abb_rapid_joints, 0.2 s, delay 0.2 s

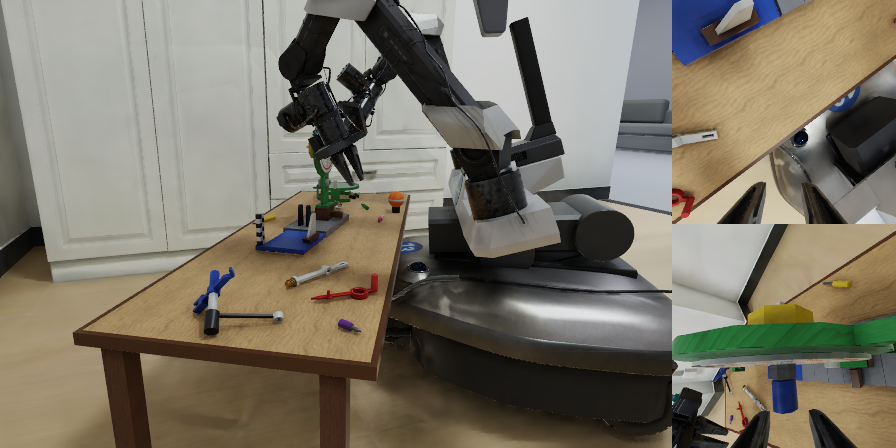R joints 33 92 -45 -12 15 45, 304 -85 534, 30 66 -69, -8 -70 -71, 28. L joints -30 115 -82 62 -7 6, 227 176 470, -44 -6 -89, -49 -82 30, 25. Camera 76 1048 600, 21 -95 -25, -98 -21 0
T_ROB_R: MoveAbsJ [33.4,92.0,-44.7,-11.9,15.0,45.0], vmax, fine, tool0;
T_ROB_R: g_MoveTo 27.8;
T_ROB_L: MoveAbsJ [-29.9,115.2,-81.9,62.4,-7.0,6.0], vmax, fine, tool0;
T_ROB_L: g_MoveTo 25.2;

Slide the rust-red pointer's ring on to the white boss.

T_ROB_R: MoveAbsJ [33.4,92.0,-44.5,-11.9,15.0,44.9], vmax, fine, tool0;
T_ROB_R: g_MoveTo 28.0;
T_ROB_L: MoveAbsJ [-25.5,112.5,-67.5,53.0,2.4,15.7], vmax, fine, tool0;
